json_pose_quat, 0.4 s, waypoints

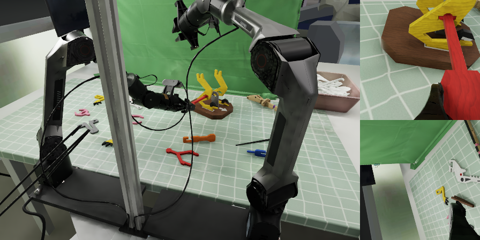R 360 30 364, 60 60 -53, -28 -46 -84, 23. L 399 2 83, 77 -47 -43, -42 -88 21, 43. Camera -390 -207 531, 81 25 -54, 29 -96 0
{"right": {"position": [0.360, 0.030, 0.364], "rotation": [0.435, -0.827, 0.283, -0.214], "gripper": 0.023}, "left": {"position": [0.399, 0.002, 0.083], "rotation": [0.203, 0.836, -0.132, 0.493], "gripper": 0.043}}

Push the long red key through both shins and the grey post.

{"right": {"position": [0.361, 0.031, 0.364]}, "left": {"position": [0.395, -0.007, 0.080], "rotation": [0.154, 0.830, -0.163, 0.510], "gripper": 0.000}}
